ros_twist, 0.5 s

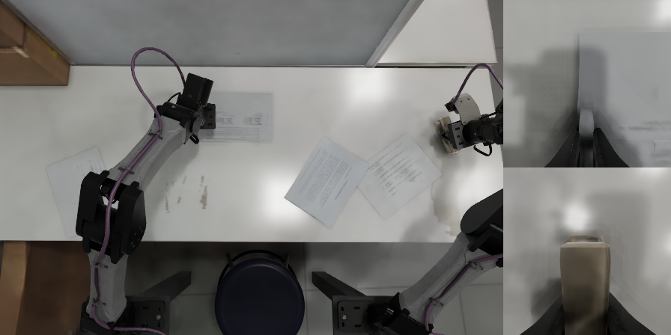R 466 -546 23, 24 8 -97, 31 -95 -1, 22. L 526 144 16, 41 1 -91, -1 -100 -2, 8. Camera 203 -3 871, 19 0 -98, 0 -100 0

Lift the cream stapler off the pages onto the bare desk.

right_twist: {linear: {x: 0.000, y: -0.001, z: 0.001}, angular: {x: 0.00, y: 0.00, z: 0.00}}
right_gripper: {position: 0.000}
left_twist: {linear: {x: 0.000, y: 0.000, z: 0.000}, angular: {x: 0.00, y: 0.00, z: 0.00}}
left_gripper: {position: 0.000}
